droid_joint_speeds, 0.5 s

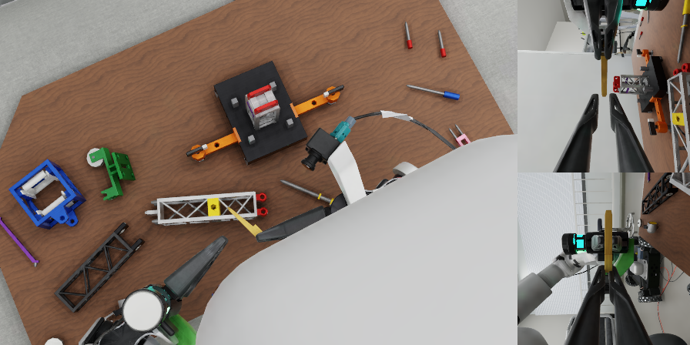R joints -3 -12 22 -3 97 6 55, 195 11 136, 19 98 -4, -2 -4 -100, 5. L joints -33 50 -78 1 45 39 -19, 200 69 133, 32 -95 3, -1 -3 -100, 11. Camera 151 45 817, 15 -8 -99, -45 -89 0

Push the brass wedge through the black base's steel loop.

[-0.02, -0.16, 0.06, -0.47, -0.48, -0.66, -0.17, 1.00, 0.16, -0.03, 0.24, 0.00, 0.05, -0.09, -0.12, 0.74]
